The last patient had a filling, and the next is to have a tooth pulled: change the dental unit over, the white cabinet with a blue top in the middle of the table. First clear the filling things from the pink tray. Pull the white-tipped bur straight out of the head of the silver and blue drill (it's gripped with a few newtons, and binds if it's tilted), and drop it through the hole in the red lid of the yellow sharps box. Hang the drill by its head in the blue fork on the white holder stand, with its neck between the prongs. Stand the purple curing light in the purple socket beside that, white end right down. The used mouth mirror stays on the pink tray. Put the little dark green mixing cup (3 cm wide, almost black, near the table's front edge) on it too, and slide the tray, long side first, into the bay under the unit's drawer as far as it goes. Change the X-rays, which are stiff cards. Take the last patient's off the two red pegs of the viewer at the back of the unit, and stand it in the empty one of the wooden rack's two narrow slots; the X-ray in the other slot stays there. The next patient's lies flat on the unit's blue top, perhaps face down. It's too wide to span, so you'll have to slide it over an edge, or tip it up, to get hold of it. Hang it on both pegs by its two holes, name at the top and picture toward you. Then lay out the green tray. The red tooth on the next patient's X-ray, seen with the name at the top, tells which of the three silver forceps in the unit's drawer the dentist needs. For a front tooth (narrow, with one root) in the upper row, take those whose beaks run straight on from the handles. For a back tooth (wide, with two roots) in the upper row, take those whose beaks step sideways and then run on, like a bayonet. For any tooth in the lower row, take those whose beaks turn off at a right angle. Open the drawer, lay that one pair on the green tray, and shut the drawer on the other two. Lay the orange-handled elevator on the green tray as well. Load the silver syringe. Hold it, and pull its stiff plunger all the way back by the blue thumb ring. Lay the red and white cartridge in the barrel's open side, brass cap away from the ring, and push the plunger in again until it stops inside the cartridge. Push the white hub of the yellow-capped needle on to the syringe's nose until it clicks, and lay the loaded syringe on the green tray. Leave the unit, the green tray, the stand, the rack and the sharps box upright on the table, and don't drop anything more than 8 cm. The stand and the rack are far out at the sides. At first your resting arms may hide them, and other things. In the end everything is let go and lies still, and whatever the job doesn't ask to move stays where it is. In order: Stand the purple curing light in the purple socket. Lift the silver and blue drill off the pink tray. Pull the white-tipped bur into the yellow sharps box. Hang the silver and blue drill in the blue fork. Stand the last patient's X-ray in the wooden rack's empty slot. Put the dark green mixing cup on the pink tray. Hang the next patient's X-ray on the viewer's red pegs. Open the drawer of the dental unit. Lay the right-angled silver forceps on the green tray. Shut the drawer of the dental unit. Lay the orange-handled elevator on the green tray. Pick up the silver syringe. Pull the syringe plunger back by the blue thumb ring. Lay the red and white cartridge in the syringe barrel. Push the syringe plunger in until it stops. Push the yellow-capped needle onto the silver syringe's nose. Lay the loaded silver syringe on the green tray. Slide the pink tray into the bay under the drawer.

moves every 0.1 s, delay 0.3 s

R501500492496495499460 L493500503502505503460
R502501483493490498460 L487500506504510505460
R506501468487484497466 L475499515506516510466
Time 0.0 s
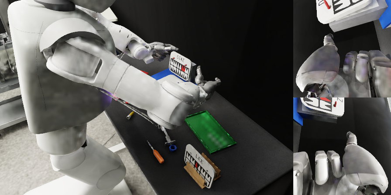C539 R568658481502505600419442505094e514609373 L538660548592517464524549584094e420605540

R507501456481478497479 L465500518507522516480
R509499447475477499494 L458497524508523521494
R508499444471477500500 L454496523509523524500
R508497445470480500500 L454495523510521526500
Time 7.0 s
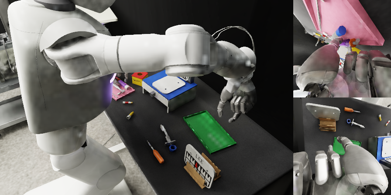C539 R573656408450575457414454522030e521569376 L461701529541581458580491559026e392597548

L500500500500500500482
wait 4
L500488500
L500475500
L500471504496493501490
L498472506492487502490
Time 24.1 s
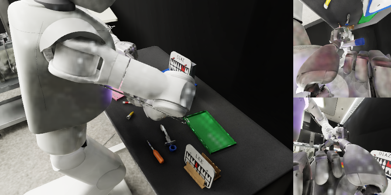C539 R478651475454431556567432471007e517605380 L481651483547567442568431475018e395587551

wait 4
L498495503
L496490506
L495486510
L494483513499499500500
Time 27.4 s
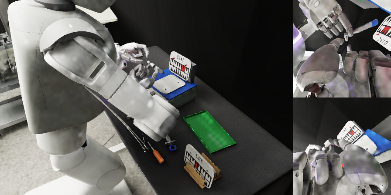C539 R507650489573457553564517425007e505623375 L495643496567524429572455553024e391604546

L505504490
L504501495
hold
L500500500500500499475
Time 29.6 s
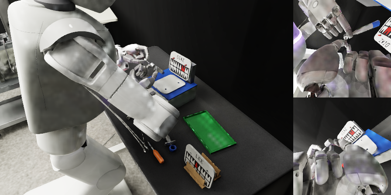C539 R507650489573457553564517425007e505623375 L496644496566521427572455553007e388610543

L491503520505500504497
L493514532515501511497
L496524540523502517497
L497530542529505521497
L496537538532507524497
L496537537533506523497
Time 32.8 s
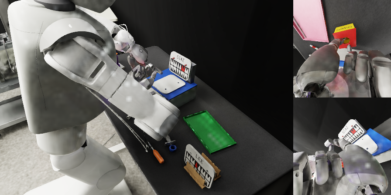C539 R505651489567454559570511429007e506622375 L488688536501599512600499503024e396598548

R472510503494482481496 L493472487492503492500
R471510503495481480496 L485469475485506486500
R473509504496482482496 L480469470483508483500
R475508503496483483496 L479469465483510481500
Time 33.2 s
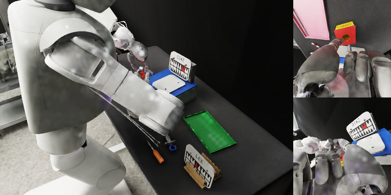C539 R493655490539447575584487448007e509618377 L488682534505599509600495501024e393596549

R478507502497485485496 L480471464484511482500
R482505503498487487496 L482473463485512482500
R485504502499489489496 L486479467487510484500
R488503501499492491496 L489485471489508486500
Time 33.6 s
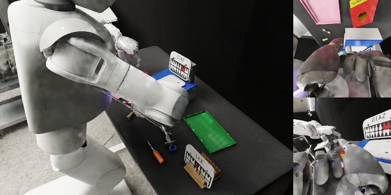C539 R481660491502447585588460473007e513614381 L480667519531593481594467492024e379591548

R491503501499494494496 L492490478493506490500
R494502502500495496496 L494494485495504494500
R496500501500497498496 L497497492497502497500
L500499498
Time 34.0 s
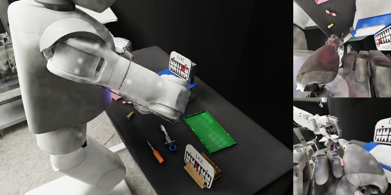C539 R476662491482450585584447486007e514611385 L475659507547580461583445487024e375590547

hold
hold
hold
L503506496501501501500
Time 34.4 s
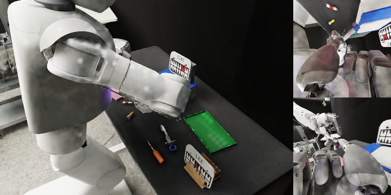C539 R474662492477451584582444490007e515610386 L474658503549575456579440487024e375591547

L506513492502501503500
L506514491501501503500
L506513491
L507512493
L506510494
L503505496
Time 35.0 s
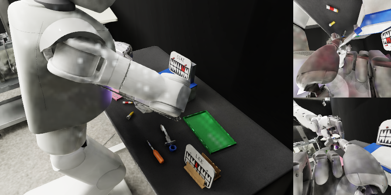C539 R474662492477451584582444490007e515610386 L476662500546577457581443485024e378593547

hold
L500501501501500500474
L500501501501500500474
L500500500500500500488
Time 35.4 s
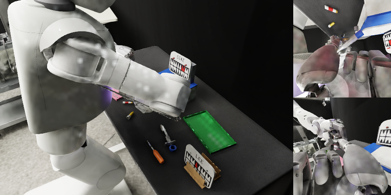C539 R474662492477451584582444490007e515610386 L478665498546577456581443485024e381596547

L500500500500500500488
L500500500500500500488
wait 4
R500500500500500500519
R500500500500500500519
R500500500500500500510
hold
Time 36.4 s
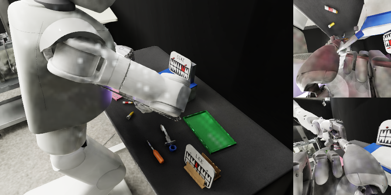C539 R474662492477451584582444490008e515610386 L478666498546577457581443484016e381596547

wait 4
R501506492
R502512483
R508511484501498492500
R513509489502495485500
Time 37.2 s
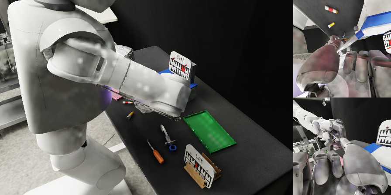C539 R474662491477451584582444490019e515610386 L478666498546577457581443484015e381596547

R522501497504492477500 L494495509496496500490
R527495503505489470500 L488490517491491499490
R531490509507489466500 L479498531491486500490
R530487513508488465500 L473506543491483501490
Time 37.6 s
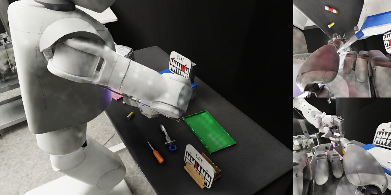C539 R477667486467453582576435493019e515609384 L478666498546577457581443484015e381596547

R530486514507488465500e509467517 L473515547493482503490
R531485515508488465500e507467517 L474522547496482504490
R531483516508487465500 L474524546495480503490
R530483515507487465500 L474523546494477503490
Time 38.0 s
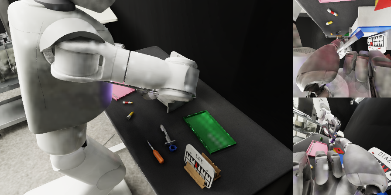C539 R491663489430475567529405494019e520596389 L468665513556571458581443512015e372591546

R530483515506488465500 L471520545491472500490
R531483516506488465500 L468518544489466497490
R531482516506487466500 L451521551485456495490e440535451
R530482515505486466500 L435521566482444494490e426543427
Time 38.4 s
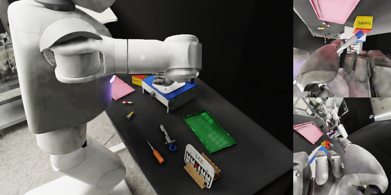C539 R505656495414512550477404484019e522582395 L459674533565570471575448541015e368592544

R530483515504486465500 L417519581479433492490e422541414
R530483516503486464500 L398518594478425492490e424536403
R530483516502486465500 L388518594476424491490e435531400
R530484515501486466500 L390517582476429489490e454528406
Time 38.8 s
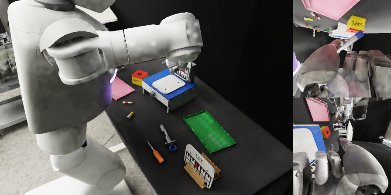C539 R519649502423554535436430468019e521570402 L459676538577561480557450566015e359602534

R528488514500488469500 L417515551480446488490e479524427
R525492513500489473500 L459509523486467487490
R521499511498491478500e494498514 L478503517490477487490
R518504509497493482500 L482503514492481489490
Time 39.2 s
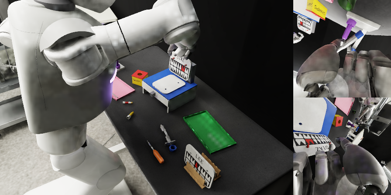C539 R532643508456587523418472451019e517561409 L428681567580549535475474593015e342615505

R512506506498495487500 L488502510494486492490e509517472
R508505504499497491500 L492501507496491495490e509516472
R504502502499499496500 L496502502498496497490
hold
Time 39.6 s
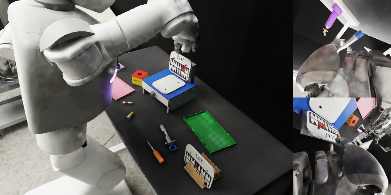C539 R542643512484597517420497441019e514559415 L417683575572543554442495581015e344622493

hold
hold
hold
L511500502
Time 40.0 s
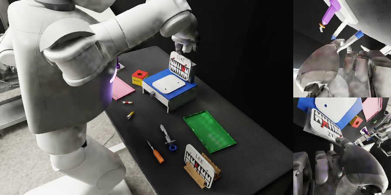C539 R543643513489598516421501439019e513559417 L416683576571542557437499578015e346626487

L522500505499499500490
L529499507499499499490
L532499508499499498490e523520497
L525499510e523520490
L518501510
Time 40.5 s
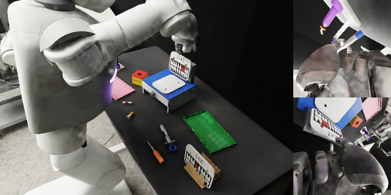C539 R543643513489598516421500439019e513559417 L422683577570542557436501577015e349628489

L515499511
L515499512e518512497
L511503509e520513490
L507507505
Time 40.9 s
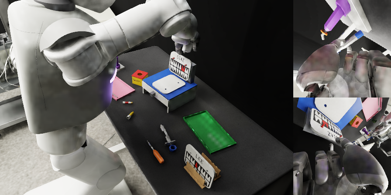C539 R543643513489598515421500439019e513559417 L432683581570542558436502577015e357635489

L504503502
Le504502496
Le503502495
hold
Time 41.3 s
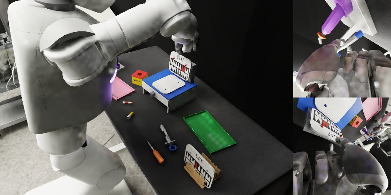C539 R543643513489598515421500439019e513559417 L436685585570542558436502577015e363639488

hold
hold
R500507503 L500500500500500500520
R500514506499500501500 L500500500500500500520
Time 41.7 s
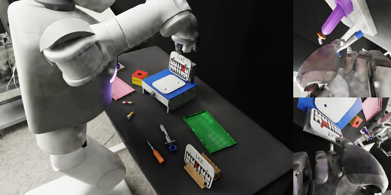C539 R543643513489598515421500439019e513559417 L436685585570542558436502577015e364639487

R498517505 L500500500500500500513
R497517504 Le509506487
R498515503 L495497496e506504481
R498513502 L491496491
R499507501e503511497 L486493490
